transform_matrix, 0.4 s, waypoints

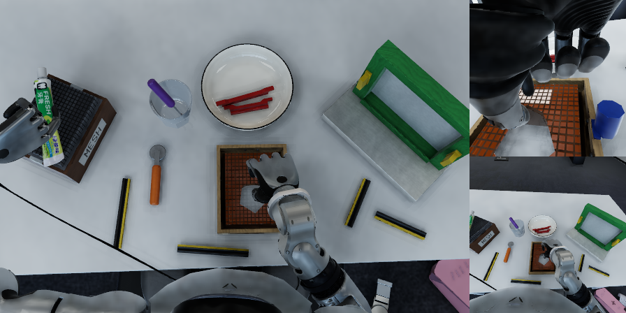R 245 -35 57, -7 36 -93, -98 -18 1, 22, tips 7 -75 136, 5 -110 135, 13 -74 87, 27 -78 83, 40 -81 75. L 326 339 169, 79 18 -59, 25 -97 3, 55, tips -9 62 136, -10 131 133, 5 79 82, 19 82 79, 34 82 75. Camera 61 -6 947, 25 1 -97, 4 -100 0
right matrix: 0.165 -0.984 -0.072 0.245 -0.914 -0.181 0.364 -0.035 -0.371 0.006 -0.929 0.057; gripper: 0.022; thumb: 0.007 -0.075 0.136; index: 0.005 -0.110 0.135; middle: 0.013 -0.074 0.087; ring: 0.027 -0.078 0.083; little: 0.040 -0.081 0.075
left matrix: 0.562 0.247 0.789 0.326 0.171 -0.968 0.182 0.339 0.809 0.032 -0.586 0.169; gripper: 0.055; thumb: -0.009 0.062 0.136; index: -0.010 0.131 0.133; middle: 0.005 0.079 0.082; ring: 0.019 0.082 0.079; little: 0.034 0.082 0.075

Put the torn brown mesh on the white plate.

right matrix: 0.178 -0.981 -0.082 0.244 -0.909 -0.196 0.368 -0.032 -0.377 0.009 -0.926 0.041; gripper: 0.026; thumb: 0.007 -0.075 0.135; index: 0.005 -0.109 0.135
left matrix: 0.562 0.245 0.790 0.326 0.170 -0.969 0.180 0.338 0.810 0.033 -0.586 0.169; gripper: 0.058
